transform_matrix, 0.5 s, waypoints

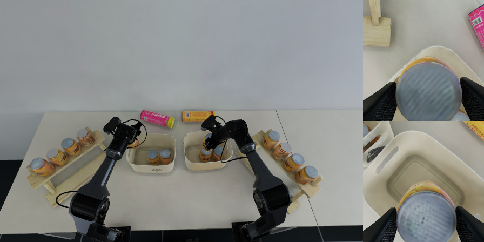R 376 -152 256, 30 26 -92, 70 -71 3, 62. L 389 236 260, 40 14 -91, 72 -66 22, 63. Camera -84 21 1085, 57 -3 -82, -4 -100 1
right matrix: 0.642 0.704 0.303 0.376 0.657 -0.709 0.256 -0.152 0.395 0.035 -0.918 0.256; gripper: 0.062
left matrix: 0.567 0.720 0.401 0.389 0.740 -0.659 0.137 0.236 0.363 0.219 -0.906 0.260; gripper: 0.063

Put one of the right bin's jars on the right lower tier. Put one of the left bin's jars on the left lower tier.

right matrix: 0.907 0.138 0.397 0.348 0.128 -0.990 0.051 -0.289 0.400 0.005 -0.916 0.271; gripper: 0.020
left matrix: 0.828 0.458 0.323 0.367 0.439 -0.889 0.134 0.344 0.349 0.031 -0.937 0.250; gripper: 0.021
